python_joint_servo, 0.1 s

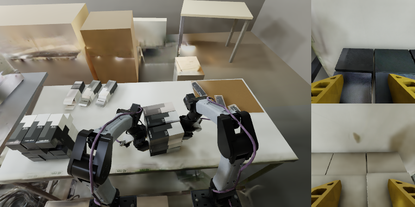R joints 9 105 73 -58 -23 89, 315 -115 77, -6 38 -92, -98 -17 0, 60. L joints -19 97 63 -52 21 -118, 271 73 76, -5 -36 -93, 99 12 -10, 60. Camera -95 42 810, 65 -4 -76, -7 -100 -1
right.servo_j([0.159, 1.839, 1.278, -1.013, -0.394, 1.550])
right.gripper.move(0.060)
left.servo_j([-0.333, 1.698, 1.108, -0.908, 0.365, -2.051])
left.gripper.move(0.060)

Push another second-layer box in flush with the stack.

right.servo_j([0.204, 1.833, 1.240, -0.950, -0.482, 1.601])
left.servo_j([-0.354, 1.733, 1.118, -0.831, 0.411, -2.058])
